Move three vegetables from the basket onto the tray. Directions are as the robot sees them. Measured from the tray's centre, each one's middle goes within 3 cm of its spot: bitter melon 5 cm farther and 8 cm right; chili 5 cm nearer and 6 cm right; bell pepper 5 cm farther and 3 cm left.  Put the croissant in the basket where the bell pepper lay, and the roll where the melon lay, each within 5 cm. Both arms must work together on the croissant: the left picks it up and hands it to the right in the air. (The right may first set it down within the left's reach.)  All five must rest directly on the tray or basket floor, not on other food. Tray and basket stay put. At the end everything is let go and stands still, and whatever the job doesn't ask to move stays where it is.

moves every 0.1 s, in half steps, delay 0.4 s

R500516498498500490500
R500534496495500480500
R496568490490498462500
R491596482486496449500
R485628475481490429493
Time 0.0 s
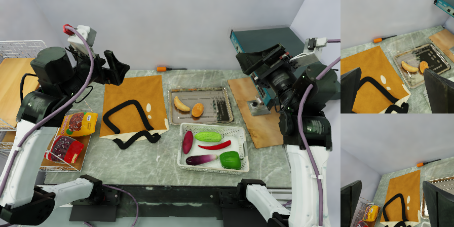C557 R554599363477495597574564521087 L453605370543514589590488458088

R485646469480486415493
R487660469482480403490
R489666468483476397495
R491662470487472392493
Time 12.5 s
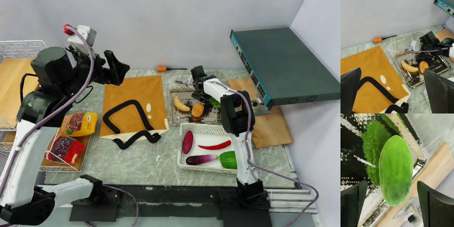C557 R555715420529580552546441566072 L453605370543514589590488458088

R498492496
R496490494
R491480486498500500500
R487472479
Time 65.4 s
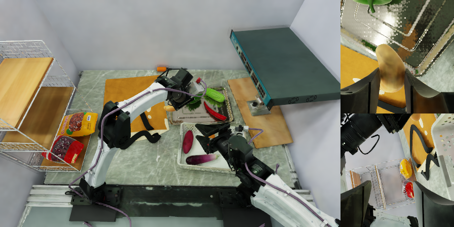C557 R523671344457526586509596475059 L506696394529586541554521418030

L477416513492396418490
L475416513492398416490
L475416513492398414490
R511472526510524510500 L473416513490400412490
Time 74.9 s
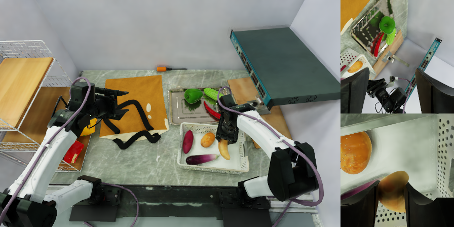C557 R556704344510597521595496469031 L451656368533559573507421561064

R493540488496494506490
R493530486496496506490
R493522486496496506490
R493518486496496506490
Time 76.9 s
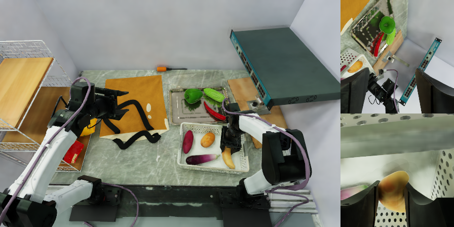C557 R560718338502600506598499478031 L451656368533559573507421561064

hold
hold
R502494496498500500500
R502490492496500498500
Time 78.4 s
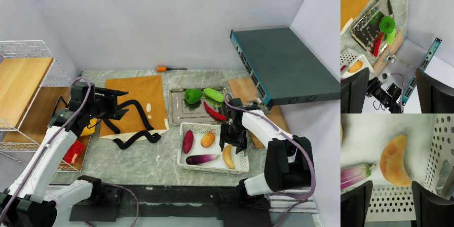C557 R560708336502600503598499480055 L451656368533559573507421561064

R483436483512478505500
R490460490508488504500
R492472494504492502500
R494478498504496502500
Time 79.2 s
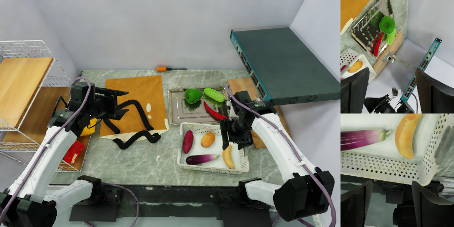C557 R556686330493599514600506503055 L451656368533559573507421561064

R498488500
R500496498
hold
hold
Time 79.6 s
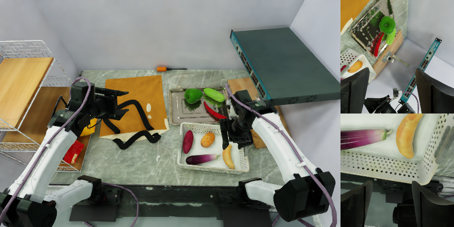C557 R555684330493599516600507504055 L451656368533559573507421561064

hold
hold
hold
hold
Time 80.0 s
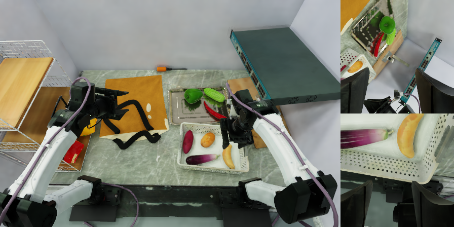C557 R555683330492598517600507504055 L451656368533559573507421561064

hold
hold
hold
hold
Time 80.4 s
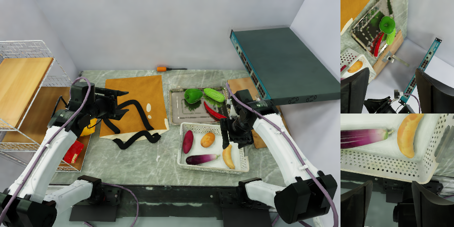C557 R555683330492598517600507504055 L451656368533559573507421561064

hold
hold
hold
hold
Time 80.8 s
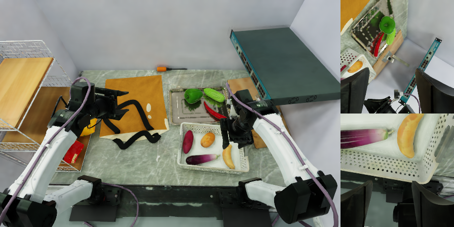C557 R555683330492598517600507504055 L451656368533559573507421561064

done
